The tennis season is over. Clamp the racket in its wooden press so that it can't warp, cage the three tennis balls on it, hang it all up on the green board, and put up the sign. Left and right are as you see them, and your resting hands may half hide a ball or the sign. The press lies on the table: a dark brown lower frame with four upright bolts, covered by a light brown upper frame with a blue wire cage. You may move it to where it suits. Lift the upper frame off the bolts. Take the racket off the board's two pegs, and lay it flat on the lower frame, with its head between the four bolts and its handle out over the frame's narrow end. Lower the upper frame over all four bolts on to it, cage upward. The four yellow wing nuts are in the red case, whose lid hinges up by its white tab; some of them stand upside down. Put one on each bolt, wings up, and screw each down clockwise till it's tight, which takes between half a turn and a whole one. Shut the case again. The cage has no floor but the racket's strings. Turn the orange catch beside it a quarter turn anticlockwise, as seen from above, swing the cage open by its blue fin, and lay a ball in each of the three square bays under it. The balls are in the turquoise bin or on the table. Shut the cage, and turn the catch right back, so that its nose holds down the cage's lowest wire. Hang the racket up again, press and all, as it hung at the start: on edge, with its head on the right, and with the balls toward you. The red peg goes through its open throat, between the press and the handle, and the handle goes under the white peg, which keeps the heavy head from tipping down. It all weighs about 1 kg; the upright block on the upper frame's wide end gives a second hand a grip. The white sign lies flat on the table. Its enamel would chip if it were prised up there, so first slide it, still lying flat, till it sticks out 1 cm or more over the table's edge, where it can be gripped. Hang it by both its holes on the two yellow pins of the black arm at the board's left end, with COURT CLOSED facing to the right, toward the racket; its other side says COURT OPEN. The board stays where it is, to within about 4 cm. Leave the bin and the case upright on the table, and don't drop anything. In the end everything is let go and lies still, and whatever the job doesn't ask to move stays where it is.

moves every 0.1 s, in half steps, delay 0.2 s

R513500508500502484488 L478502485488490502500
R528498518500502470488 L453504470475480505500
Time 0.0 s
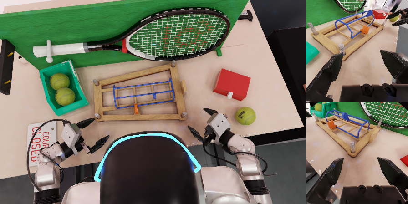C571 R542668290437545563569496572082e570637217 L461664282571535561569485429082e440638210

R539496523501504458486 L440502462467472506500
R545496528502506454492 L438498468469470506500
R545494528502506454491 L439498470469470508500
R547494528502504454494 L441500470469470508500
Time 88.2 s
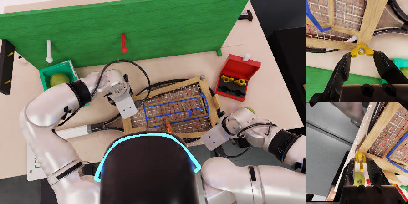C571 R560665277501600499447501585024e581592247 L477664305500600501409500458046e448599276

L500500496500506502490
L500500498500506500490
L500500498498506500490
hold
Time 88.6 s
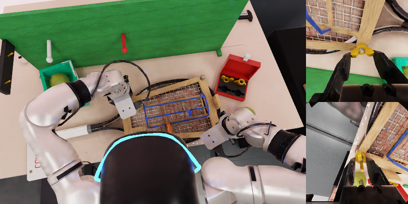C571 R561665277501600499448501585024e581592247 L477664305500600501409500459046e448599276

hold
hold
hold
R500502500500502502540 L500500498500500502519
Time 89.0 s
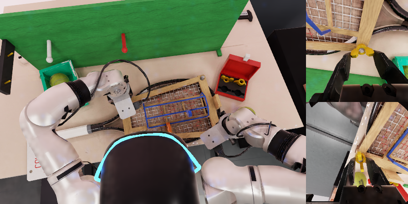C571 R561665277501600499448501585024e581592247 L477664305500600500408500461046e448599276

R500502500500502502540 L500500498500500500519
R500500498498500502532 L499498508504494499513
R498500498498500500512 L498494516506492497500
L498494514504494499500
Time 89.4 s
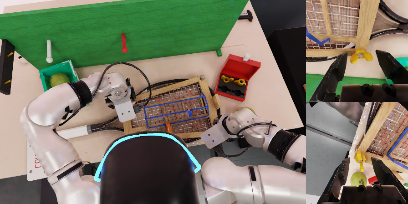C571 R561665278500600500449500586062e581592247 L477665303499600497406498465063e448599276

L499496510
L501496506
L504498500
R500470502 L502480500502498500500
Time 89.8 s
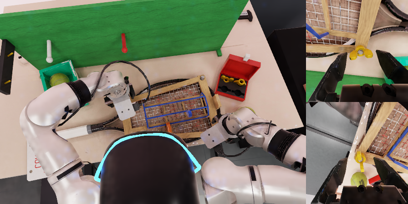C571 R561666278501600499450501586063e581592246 L477665304499600499407499462064e448598276

R500442502502496500500 L502462502
R506448515503508506494 L502450500500496500500
R509472523502520512494 L502450498
R520492537502534516492 L502468498500466498500
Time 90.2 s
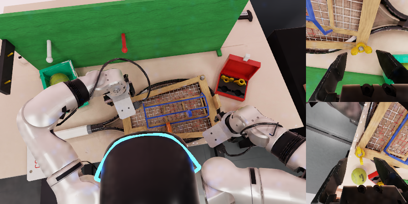C571 R561659278500600500450500587061e580591244 L477660305499600501408499460064e448597275

R525498543504540519495 L500484498500434498500
R528502546506542519493 L498498500500410500500
R531504544504542519495 L496500500500404502500
R531504544504542519495 L500492498506434487500e481506490
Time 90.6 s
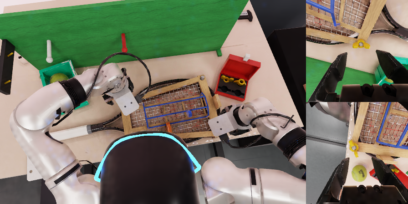C571 R565658285489599503473494596050e581591245 L477656305500600500430500429064e446594273

R533504544506544519500 L505482495516464472500e457508472
R535502545506546519495 L511476493523486463500
R535502545506544519500 L517476492525492463500
R534500547506544519495 L518478488523494463500
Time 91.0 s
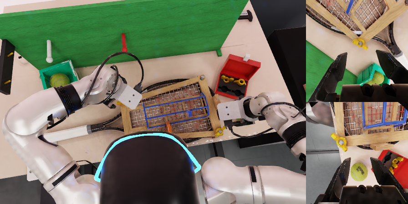C571 R570659291481598508495491600045e581593247 L477653304512599509451514414064e442594269

R534500547506544517500 L518476488523494463500
R534500549506544517500 L518476488523494461500
R536500549506546517500 L520476486523496461500
R538500547508546517495 L518476486523496461500
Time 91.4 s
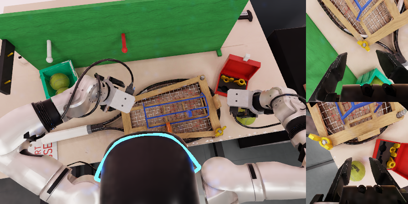C571 R575661300473595516524491597041e582596252 L478648303535590527465539415064e433595259

R538498547508546517495 L520476486523496461500
R540498547508546517495 L520476486523496461500
R540496549508546517500 L518476486523494461500
R540496547506546517500 L518474486523494461500
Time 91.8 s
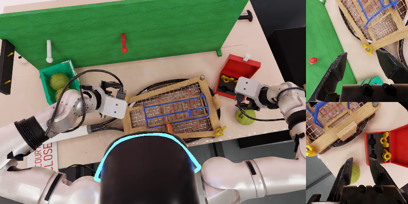C571 R580662307468591526549492587035e582599256 L480644302553574542481558421064e428597250

R538496547506546517500 L516474486523494461500
R540494547508546517500 L516476484521494460500
R542492550510546517500 L514478484521496460500
R530490536509532511500 L512488487513498473500
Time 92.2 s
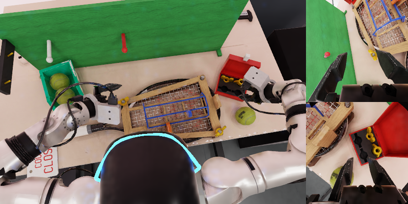C571 R584663314468588534568496574034e581603260 L481639301564555554499570429064e426598243

R528490532507528509500 L510490487513498477500
R527490530507528509500 L510490487513498477500
R530490532507530509500 L508490485511498477500
R522490521505520507500 L507496489506500485500
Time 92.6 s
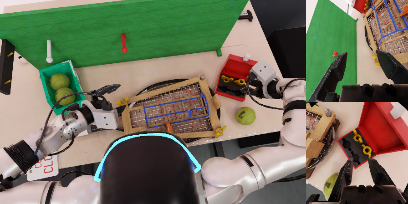C571 R588663319468585542580500561034e580606264 L482636300569538561513576437064e426598240

R517490512504512502500 L506494487508498481500
R511488507504506500500 L506492487511496477500
R505490505 L506490485511496475500
R505490505 L508488485511496475500
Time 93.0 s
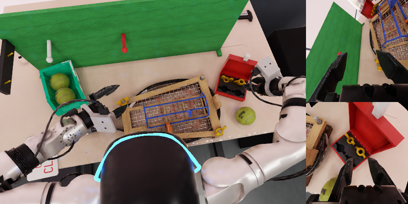C571 R590663321470584545584501554034e579608266 L483634299571525565524579443064e426599239

R503490506 L508490485511496473500
R505492505 L508490483511496473500
R506494503 L508496485508498483500
R504496500 L505502489503500492500
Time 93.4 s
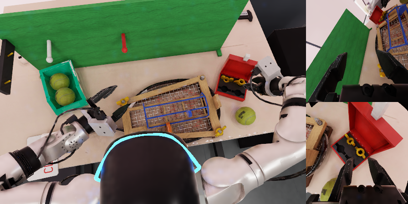C571 R590663322470583546584501553034e579608266 L483630298571508570538579452064e425600239

L505504491
L505508491494502497500
L505508491494504497500
L505508491494502497500
